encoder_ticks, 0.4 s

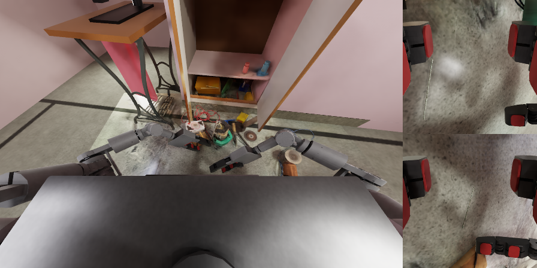R joints 129 -60 26 87 86 -63 26, 353 -114 127, -16 65 -75, -12 74 66, 106. L joints -118 -85 148 -63 -60 44 -34, 554 -12 86, 10 -68 -73, -1 -73 68, 106. Torso joints 10. Base. Camera 139 1 931, 54 0 -84, 0 -100 0
3515,1371,2342,3038,3024,1335,2349,106,710,1075,3727,1330,1370,2551,1656,106,10,0,0,2048

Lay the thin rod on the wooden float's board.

3563,1249,2185,2965,2987,1480,2484,106,710,1075,3727,1330,1370,2551,1656,106,10,0,0,2047
